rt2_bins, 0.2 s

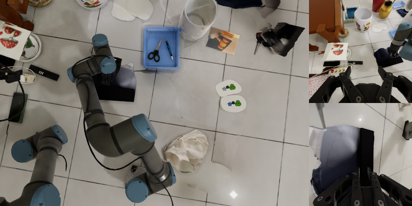R 487 54 71, -48 -13 -86, -84 -22 50, 30. L 372 372 421, 47 2 -88, 1 -100 -2, 87. Camera 346 -280 1342, 9 3 -100, 32 -95 0

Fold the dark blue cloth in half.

0 125 127 115 128 128 128 168 128 128 128 128 128 128 0
